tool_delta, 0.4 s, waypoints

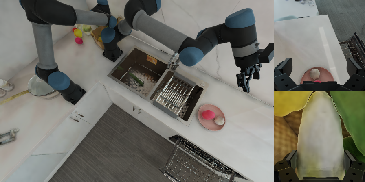R -234 865 1008, 9 100 -1, -23 3 97, 68. L 495 481 252, 51 67 -54, -73 0 -69, 85. Camera 947, 0 91 41, 100 0 0

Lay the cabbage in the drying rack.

R500499502501500500454 L500500500500500500499
